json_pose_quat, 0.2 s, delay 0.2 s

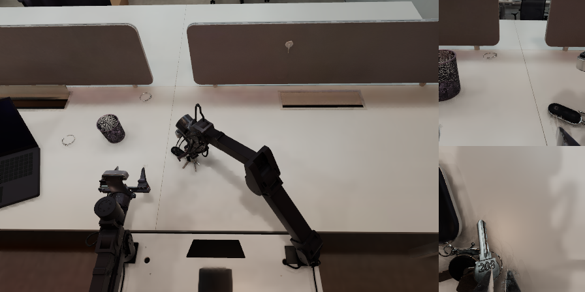R 381 88 30, 23 17 -96, 62 -78 1, 10. L 246 299 140, 99 -3 -11, -3 -100 3, 88. Camera -146 -37 956, 52 3 -86, 2 -100 -2
{"right": {"position": [0.381, 0.088, 0.030], "rotation": [0.044, -0.934, -0.326, -0.136], "gripper": 0.010}, "left": {"position": [0.246, 0.299, 0.140], "rotation": [0.018, 0.744, -0.001, 0.668], "gripper": 0.088}}

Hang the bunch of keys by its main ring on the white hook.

{"right": {"position": [0.381, 0.088, 0.019], "rotation": [0.045, -0.934, -0.326, -0.137], "gripper": 0.008}}
